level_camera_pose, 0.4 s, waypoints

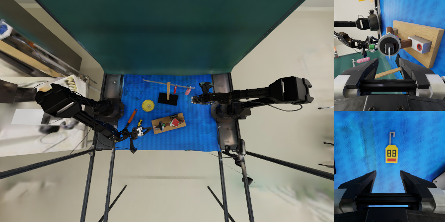R 258 733 231, -1 98 20, 100 2 -4, 51. L -114 657 7, 91 34 24, -35 94 -3, 40. Camera 802, 0 98 20, 100 0 0
R564683308499598520600502496051 L471664252591534524465594497040

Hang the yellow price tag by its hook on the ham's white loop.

R567686308502598521600499495052 L471664252591534524465594497041
